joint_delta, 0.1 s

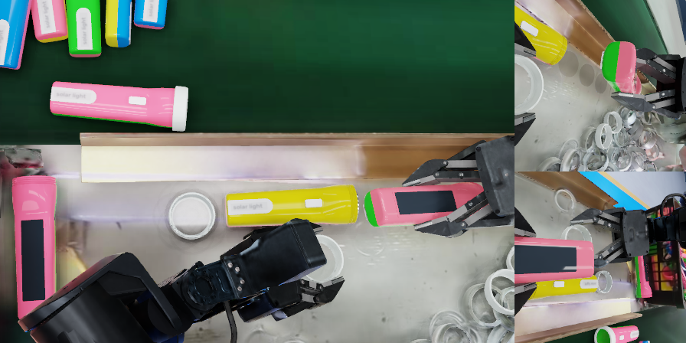R joints -9 -55 45 -102 -17 4 57, 283 -130 126, -17 78 -60, 98 13 -11, 42. L joints 8 39 -48 -110 11 15 -21, 231 -21 78, 22 -83 -51, -95 -31 9, 56. Camera 157 205 868, 21 -19 -96, -5 -98 19

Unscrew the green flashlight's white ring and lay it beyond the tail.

R515487521466550537463458 L517490493511483493531459
